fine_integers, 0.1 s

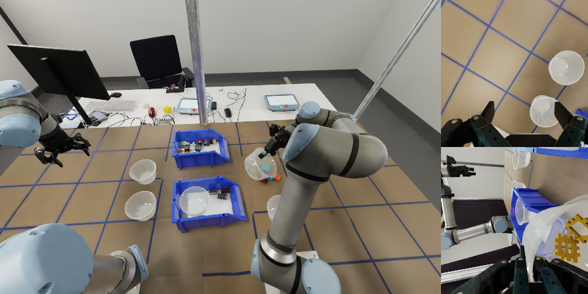R 493 -297 226, -48 83 -28, 14 -25 -96, 8. L 425 472 348, 4 2 -100, 52 -85 0, 90. Camera -48 -67 901, 67 -4 -74, -6 -100 0
49283,-29717,22626,-18104,-4811,3656,824,42545,47175,34826,-30137,-8538,-714,9000

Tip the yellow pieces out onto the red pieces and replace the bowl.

50024,-30903,22148,-16621,-4379,3832,780,42544,47183,34849,-30140,-8526,-717,9000
